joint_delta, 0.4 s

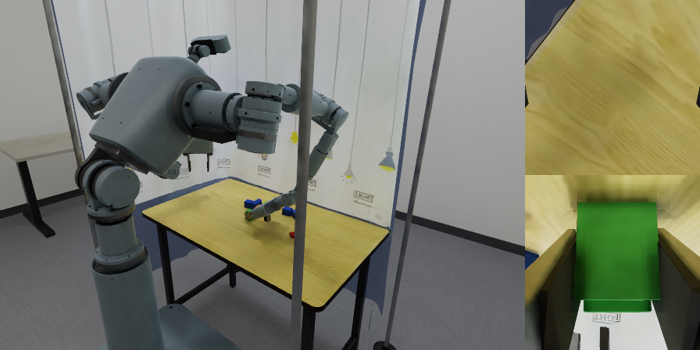R joints 32 97 -65 -77 -86 31 -6, 401 18 28, -1 84 -55, -100 -2 -1, 31. L joints -156 -98 93 -111 10 132 -42, 448 423 145, -1 1 -100, 68 -74 -1, 88. Camera -547 -847 686, 72 60 -34, 64 -77 0

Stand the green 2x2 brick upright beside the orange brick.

R500499500501500500501493 L500498503501501500499499
